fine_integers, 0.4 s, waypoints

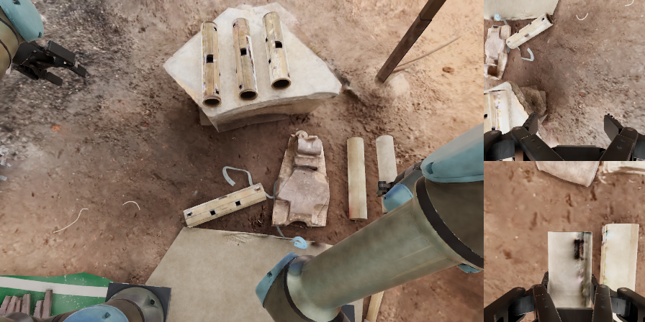R 400 -473 -114, 0 0 -100, -1 100 0, 51. L 569 443 172, 3 -42 -91, -8 91 -42, 87. Camera 161 -45 796, 33 5 -94, 8 -100 -2
40010,-47274,-11423,-174,31376,26,5117,56930,44255,17158,-1334,30518,-6662,8735

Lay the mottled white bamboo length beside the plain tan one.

39992,-47532,-15504,-18,31362,-3,7071,56917,44231,17129,-1311,30525,-6679,8760
